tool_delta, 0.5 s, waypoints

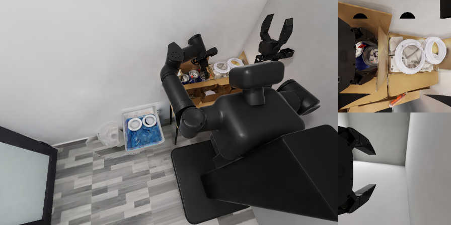R 473 277 656, -17 -95 25, -11 27 96, 107. L 283 779 798, 33 94 7, 22 0 -98, 81. Camera 885, 0 86 51, 100 0 0

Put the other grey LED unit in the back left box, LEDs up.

R500500500500500500499 L500499500500500500513
